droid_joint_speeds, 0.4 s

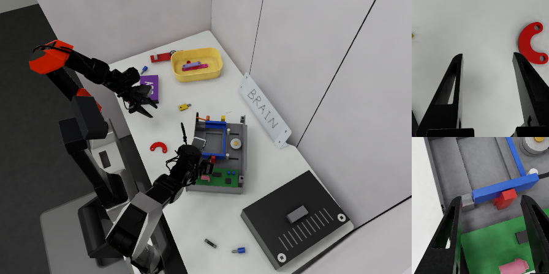R joints 33 90 -51 -2 5 -6, 317 -122 172, 61 55 -57, 69 -73 3, 47. L joints -32 76 -42 13 -6 8, 228 174 140, 51 -49 -71, -70 -72 0, 42. Camera 107 -571 1157, 23 45 -86, 90 -45 0

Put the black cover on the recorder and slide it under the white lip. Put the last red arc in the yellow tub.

[-0.37, 0.06, -0.12, 0.10, 0.14, -0.07, 0.53, 0.00, 0.00, 0.00, 0.00, 0.00, 0.00, 0.59]
